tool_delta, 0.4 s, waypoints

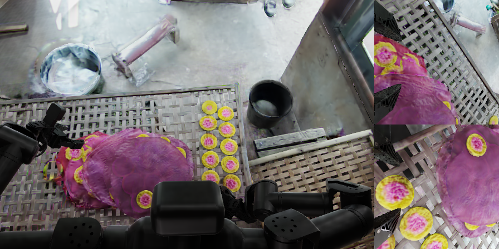R 69 1263 135, -45 86 24, 51 3 86, 86. L -474 1123 385, 25 91 34, 81 0 -58, 87. Camera 1283, -2 93 36, 100 2 0

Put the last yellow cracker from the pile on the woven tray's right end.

R645420532505507479502 L500500500500500500501
